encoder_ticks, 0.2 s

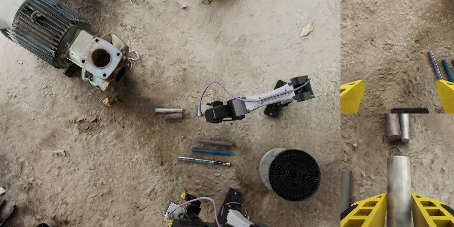R joints 41 97 71 -40 8 15, 310 -71 111, 39 15 -91, 41 -91 2, 30. L joints 12 76 98 -84 6 12, 272 352 311, 47 0 -88, -2 -100 -1, 94. Camera 422 111 1404, 4 -8 -100, -90 -43 0
2513,3153,2852,1589,2139,2221,30,2187,2915,3158,1096,2114,2188,94

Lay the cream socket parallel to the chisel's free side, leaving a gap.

2621,3003,2728,1612,2213,2358,0,2187,2915,3158,1096,2114,2188,94
